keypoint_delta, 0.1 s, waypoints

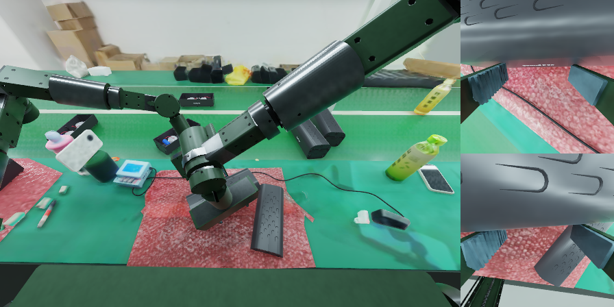R 4 458 209, 13 95 28, 86 -25 44, 86. L -55 458 312, 41 86 -31, -85 24 -48, 86. Base. Head 0 46. Camera 527, 0 71 70, 100 1 0

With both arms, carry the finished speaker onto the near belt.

R503493503496499503496500505 L499493506501498497502497496 B500500500 E500496
